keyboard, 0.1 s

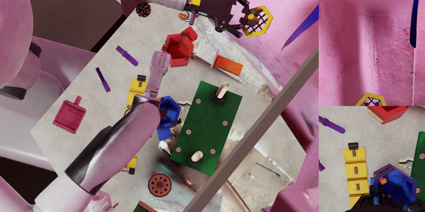R -20 1273 220, 6 97 24, 96 0 -26, 8. L 185 946 350, 96 10 -27, -27 1 -96, 13. Camera 1343, 0 98 18, 100 0 0

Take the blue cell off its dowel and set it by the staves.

R> a1 f1 x8 L> x13
